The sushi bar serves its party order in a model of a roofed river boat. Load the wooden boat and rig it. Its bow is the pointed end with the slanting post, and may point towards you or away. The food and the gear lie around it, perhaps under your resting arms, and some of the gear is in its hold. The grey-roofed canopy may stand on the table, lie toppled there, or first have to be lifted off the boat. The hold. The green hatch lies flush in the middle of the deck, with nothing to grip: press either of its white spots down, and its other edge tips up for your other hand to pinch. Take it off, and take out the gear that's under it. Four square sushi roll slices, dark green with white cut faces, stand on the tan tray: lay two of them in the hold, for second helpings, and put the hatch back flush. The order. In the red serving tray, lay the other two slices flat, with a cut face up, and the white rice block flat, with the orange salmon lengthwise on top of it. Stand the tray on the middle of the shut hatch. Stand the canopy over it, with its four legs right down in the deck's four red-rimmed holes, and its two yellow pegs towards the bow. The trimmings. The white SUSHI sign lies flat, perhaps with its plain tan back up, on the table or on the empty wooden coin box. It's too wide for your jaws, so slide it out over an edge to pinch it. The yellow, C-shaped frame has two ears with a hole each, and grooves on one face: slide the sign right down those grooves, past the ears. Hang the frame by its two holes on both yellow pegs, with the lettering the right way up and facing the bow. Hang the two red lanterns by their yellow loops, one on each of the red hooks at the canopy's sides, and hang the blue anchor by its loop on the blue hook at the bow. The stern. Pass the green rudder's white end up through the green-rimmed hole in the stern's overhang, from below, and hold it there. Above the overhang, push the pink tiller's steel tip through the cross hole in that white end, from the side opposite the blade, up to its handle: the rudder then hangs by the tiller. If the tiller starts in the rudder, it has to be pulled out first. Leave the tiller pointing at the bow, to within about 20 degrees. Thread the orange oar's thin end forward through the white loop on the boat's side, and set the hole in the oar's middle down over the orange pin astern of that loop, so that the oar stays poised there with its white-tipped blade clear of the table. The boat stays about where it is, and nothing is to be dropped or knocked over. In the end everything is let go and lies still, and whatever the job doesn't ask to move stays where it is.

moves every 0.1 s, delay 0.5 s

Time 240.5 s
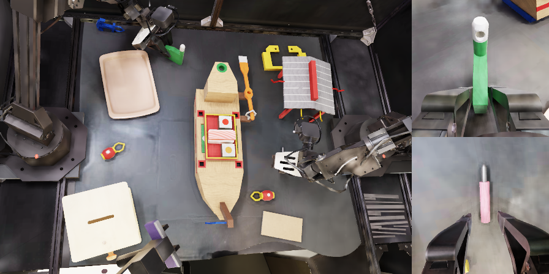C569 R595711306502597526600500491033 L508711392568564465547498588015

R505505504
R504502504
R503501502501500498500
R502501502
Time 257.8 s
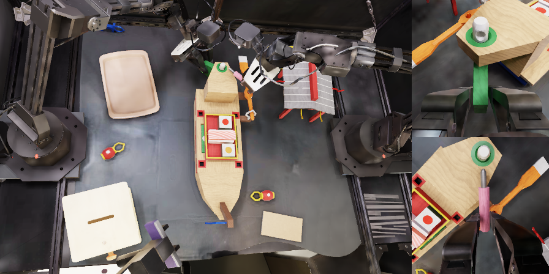C569 R556679355478596517562500579012 L536698373560564453562500578015

R503512500 L500497498
R502511499 L500497499
R501507500500500498490 L499497499
R501508500 L499496499
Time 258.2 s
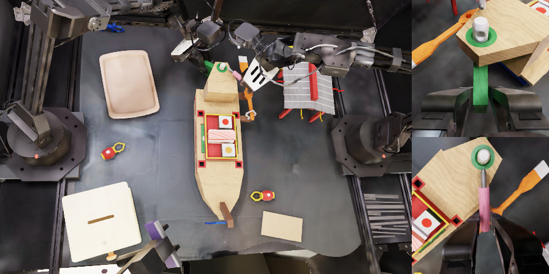C569 R555680356476595518561501579012 L536698373560564453562500578015

R500506500 L499496500
R500506499 L500496500
R500507499 L500496499
R500506499 L500496499
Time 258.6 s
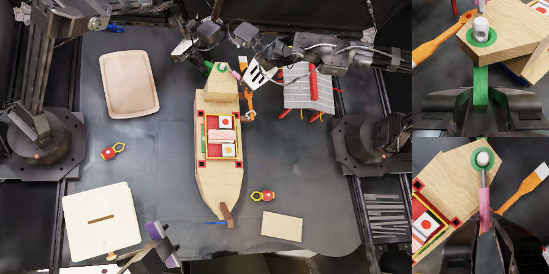C569 R555681357475595517561501579012 L536698373560564453562500578015

R500507499 L500496499
R500505499 L500496500
R501504499 L499496499
L499498499
hold
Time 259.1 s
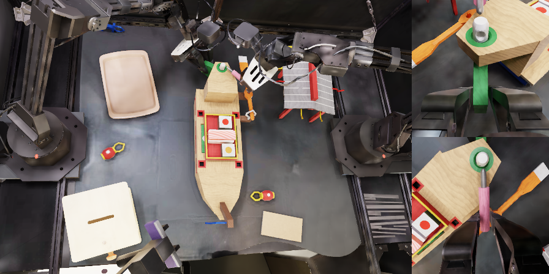C569 R555681357476595518561501579012 L536698373560565453562500578015

hold
hold
hold
R501502499
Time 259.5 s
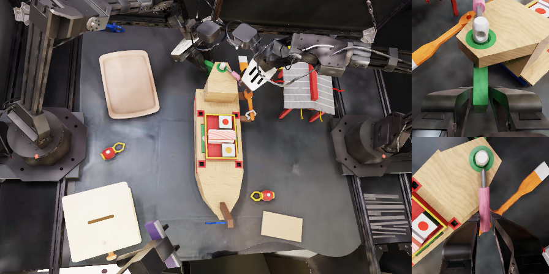C569 R555682357477596518561500579012 L536697373560565453562499578015

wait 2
R498502500500500501490
R497503500
R498503500
hold
R499500501
R498500502
R497500503
R495500503
